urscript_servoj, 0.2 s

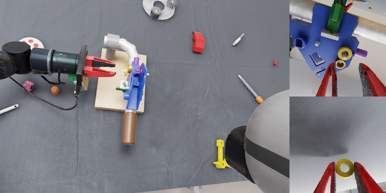R joints 0 95 -71 -62 -35 -88, 366 -576 32, 52 -11 -84, 44 88 16, 21. L joints -10 139 -103 -87 61 -76, 416 137 160, -13 -99 3, 95 -13 -29, 27. Camera 153 198 700, 31 -25 -92, -10 -97 24
servoj([0.0021, 1.6525, -1.2386, -1.0756, -0.6058, -1.5328]) # right
rq_move(196) # right
servoj([-0.1793, 2.4281, -1.7891, -1.5137, 1.0686, -1.3305]) # left
rq_move(179) # left

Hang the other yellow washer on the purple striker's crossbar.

servoj([0.0428, 1.6181, -1.2048, -1.0393, -0.6292, -1.5691]) # right
rq_move(255) # right
rq_move(180) # left
